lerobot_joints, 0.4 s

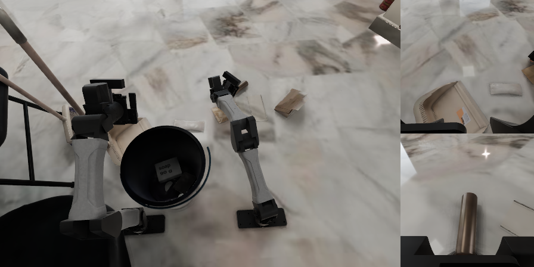R joints 14 158 137 -25 50 42, 644 -201 14, 63 -62 -46, -73 -68 -7, 27. L joints 0 78 97 -59 2 3, 338 247 314, 76 -4 -65, -6 -100 -1, 73. Camera -95 -13 951, 47 0 -88, -5 -100 -2
{"right_j1.pos": 14.1, "right_j2.pos": 157.7, "right_j3.pos": 136.8, "right_j4.pos": -24.8, "right_j5.pos": 49.5, "right_j6.pos": 42.1, "right_grip.pos": 37, "left_j1.pos": 0.0, "left_j2.pos": 78.5, "left_j3.pos": 96.8, "left_j4.pos": -58.7, "left_j5.pos": 2.4, "left_j6.pos": 3.0, "left_grip.pos": 98}

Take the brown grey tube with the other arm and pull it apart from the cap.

{"right_j1.pos": 13.9, "right_j2.pos": 143.6, "right_j3.pos": 128.0, "right_j4.pos": -29.2, "right_j5.pos": 41.0, "right_j6.pos": 33.1, "right_grip.pos": 0, "left_j1.pos": -1.3, "left_j2.pos": 78.4, "left_j3.pos": 101.2, "left_j4.pos": -60.7, "left_j5.pos": 9.6, "left_j6.pos": 14.6, "left_grip.pos": 98}
